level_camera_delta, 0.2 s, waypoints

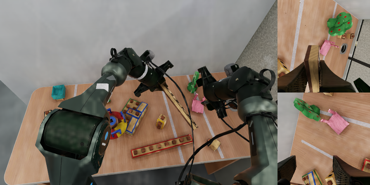R 223 460 336, -9 85 52, 38 51 -77, 55. L 91 476 385, 61 77 21, 70 -64 31, 15. Camera 657, 0 80 60, 100 0 0

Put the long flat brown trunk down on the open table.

R452499507491523539497 L462448514545516501485
